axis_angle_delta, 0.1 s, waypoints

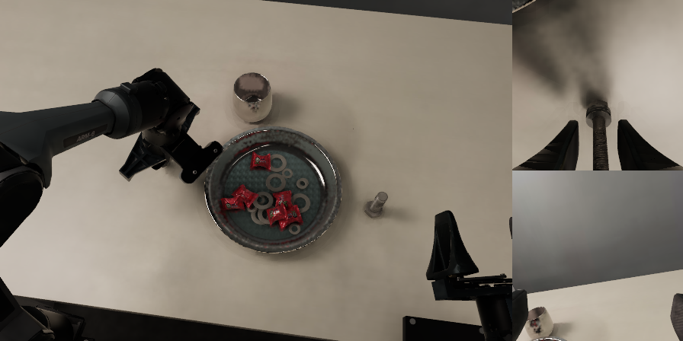R 180 -257 249, 98 20 4, 20 -93 -31, 100. L 320 192 38, 12 22 -97, -85 52 2, 27. Camera -13 -19 741, 42 6 -91, 13 -99 0

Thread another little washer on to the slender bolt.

right position: 0.0 0.0 0.0; rotation: -0.80 -0.55 -0.25 0.1
left position: -0.9 -2.2 2.8; rotation: -0.19 0.60 0.78 0.5; gripper: 2.6
